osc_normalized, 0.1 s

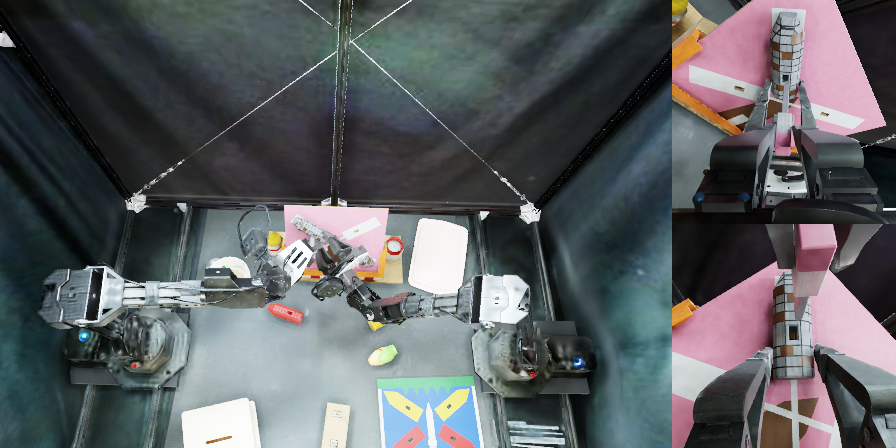R 246 34 198, 77 62 12, 34 -56 75, 32. L 181 59 251, 67 -37 -65, 40 -55 73, 11. Camera -217 18 1244, 43 -2 -90, 2 -100 3

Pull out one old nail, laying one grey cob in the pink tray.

[-0.083, -0.030, 0.033, 0.002, -0.001, -0.005, 1.00, -0.071, 0.040, 0.055, 0.005, 0.001, 0.000, 1.00]
